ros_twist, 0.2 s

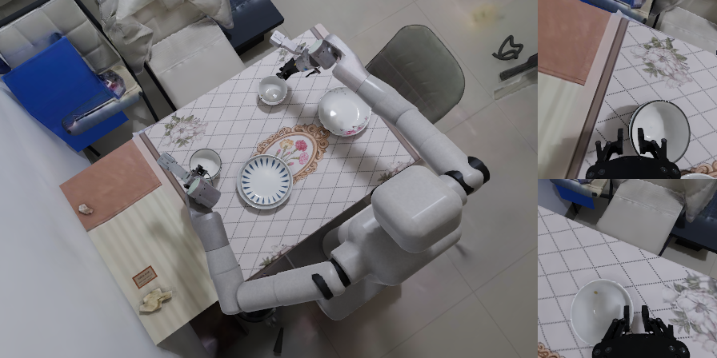R 677 -123 93, 46 31 -83, 43 -90 -9, 19. L 528 374 118, 52 2 -86, 30 -94 16, 22. Camera 126 336 1497, 17 -12 -98, -58 -81 0

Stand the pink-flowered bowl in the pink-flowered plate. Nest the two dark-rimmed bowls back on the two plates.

right_twist: {linear: {x: 0.003, y: 0.008, z: -0.002}, angular: {x: -0.02, y: -0.01, z: 0.01}}
right_gripper: {position: 0.020}
left_twist: {linear: {x: 0.000, y: 0.000, z: 0.000}, angular: {x: 0.00, y: 0.00, z: 0.00}}
left_gripper: {position: 0.022}
